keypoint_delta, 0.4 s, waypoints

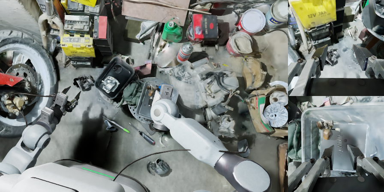R 65 1317 159, -3 97 26, 97 9 -21, 29. L -310 1346 208, 34 61 72, 91 -2 -42, 51. Camera 1624, 0 99 13, 100 0 0

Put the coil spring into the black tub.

R497541509505500499496500500 L500500500496500502504500498
